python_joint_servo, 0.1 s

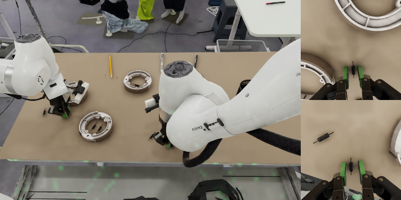R joints 61 -4 -9 -146 -2 142 27, 279 -60 14, 0 0 -100, 49 -87 0, 21. L joints -12 -9 4 -151 1 143 89, 415 351 13, 0 0 -100, -99 15 0, 18. Camera -124 -6 705, 66 2 -75, 1 -100 -2
right.servo_j([1.058, -0.078, -0.161, -2.548, -0.027, 2.481, 0.477])
right.gripper.move(0.021)
left.servo_j([-0.206, -0.160, 0.068, -2.644, 0.023, 2.488, 1.558])
left.gripper.move(0.018)

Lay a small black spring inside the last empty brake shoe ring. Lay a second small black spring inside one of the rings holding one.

right.servo_j([1.058, -0.076, -0.162, -2.544, -0.018, 2.476, 0.468])
right.gripper.move(0.000)
left.servo_j([-0.208, -0.160, 0.069, -2.644, 0.023, 2.488, 1.557])
left.gripper.move(0.000)
